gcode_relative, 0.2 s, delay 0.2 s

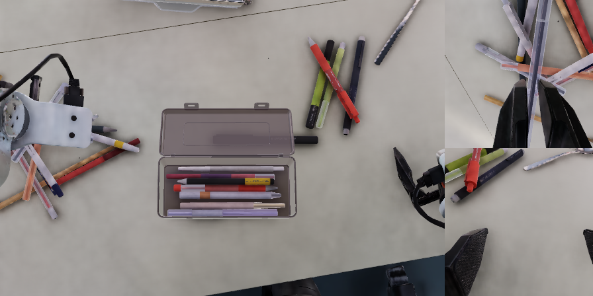R 275 -320 35, 89 13 -44, 22 -97 15, 82. L 362 193 85, 16 -4 -99, -96 24 -17, 10. Camera 142 -15 844, 20 -3 -98, -15 -99 0

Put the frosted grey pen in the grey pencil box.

T1 G91 G1 X0.0 Y0.0 Z0.0 A0.0 B0.0 C0.0 S82.0
T2 G91 G1 X-22.0 Y-50.2 Z0.5 A-6.4 B0.3 C2.0 S0.0
